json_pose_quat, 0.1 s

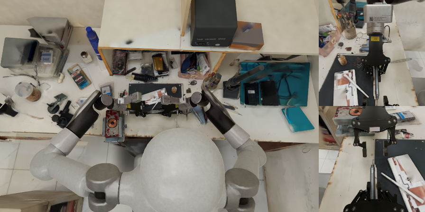R 383 48 54, -7 76 -64, 100 8 -1, 15. L 381 127 90, 9 -76 -64, -99 -12 0, 39. Camera 54 47 1168, 31 1 -95, 4 -100 0
{"right": {"position": [0.383, 0.048, 0.054], "rotation": [0.313, -0.617, -0.664, -0.283], "gripper": 0.015}, "left": {"position": [0.381, 0.127, 0.090], "rotation": [0.281, 0.677, -0.602, 0.317], "gripper": 0.039}}

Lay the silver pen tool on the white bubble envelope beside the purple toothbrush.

{"right": {"position": [0.385, 0.061, 0.060], "rotation": [0.314, -0.611, -0.669, -0.285], "gripper": 0.000}, "left": {"position": [0.381, 0.116, 0.083], "rotation": [0.291, 0.665, -0.609, 0.320]}}
